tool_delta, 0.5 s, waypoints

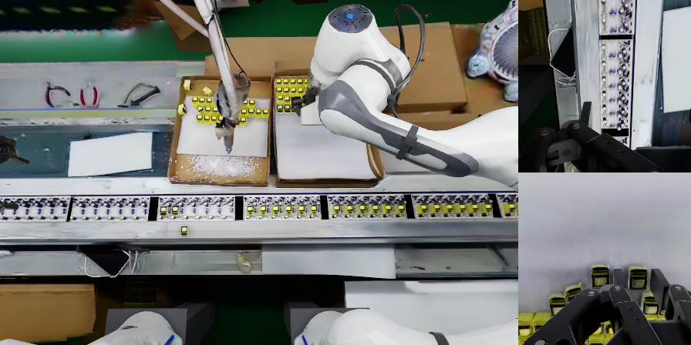R 145 714 377, 1 100 0, -100 1 -1, 31. L -487 561 147, 0 100 0, 0 0 100, 88. Camera 762, 0 96 29, 100 1 0

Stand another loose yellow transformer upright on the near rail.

R494506519499500498501 L500500500500500500501
